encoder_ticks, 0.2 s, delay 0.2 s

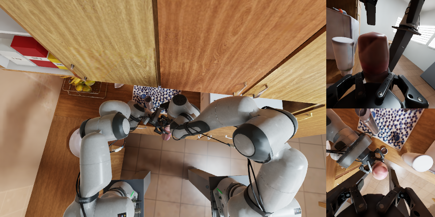R joints 2 42 28 -125 -22 155 26, 402 6 309, -17 9 -98, 31 -94 -14, 89. L joints 5 81 -15 -88 -48 114 145, 391 11 181, -48 -82 -32, -87 41 26, 69. Camera 204 63 1457, 26 -1 -96, -3 -100 0
2071,2528,2367,621,1796,3810,2344,89,2103,2972,1879,1046,1496,3344,3692,69

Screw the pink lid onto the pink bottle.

2044,2487,2357,579,1782,3821,2310,89,2133,2888,1826,965,1295,3525,3617,30
